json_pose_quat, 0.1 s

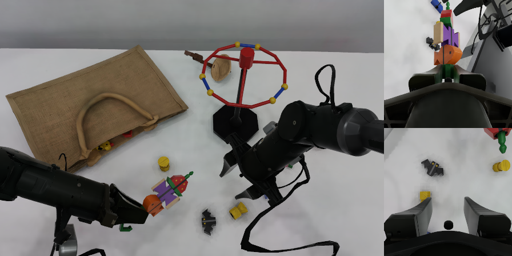R 254 -62 111, -3 40 -92, 80 56 22, 44. L 179 116 141, -7 -79 -61, -63 -44 64, 17. Camera 4 1 698, 54 4 -84, 3 -100 -2
{"right": {"position": [0.254, -0.062, 0.111], "rotation": [0.102, -0.432, -0.878, -0.176], "gripper": 0.044}, "left": {"position": [0.179, 0.116, 0.141], "rotation": [0.427, 0.840, -0.312, 0.118], "gripper": 0.017}}

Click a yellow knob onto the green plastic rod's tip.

{"right": {"position": [0.241, -0.072, 0.088], "rotation": [0.125, -0.446, -0.876, -0.135]}, "left": {"position": [0.181, 0.115, 0.143], "rotation": [0.423, 0.840, -0.316, 0.125], "gripper": 0.001}}
